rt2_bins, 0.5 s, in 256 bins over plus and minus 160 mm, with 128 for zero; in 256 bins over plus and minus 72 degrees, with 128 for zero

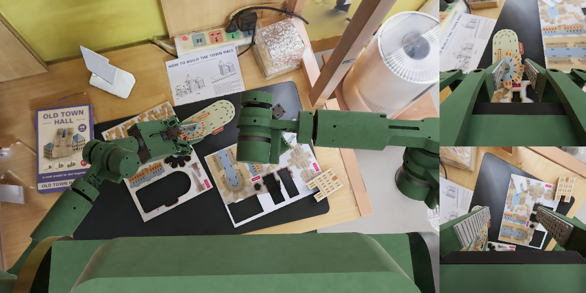R 372 -113 161, 13 -16 -98, -81 -58 -2, 83. L 410 74 38, 35 -57 -74, -90 -42 -10, 39. Camera 69 10 1160, 26 -1 -97, -2 -100 0

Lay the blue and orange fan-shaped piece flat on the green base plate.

0 128 128 128 128 128 128 1 131 127 128 127 127 130 145
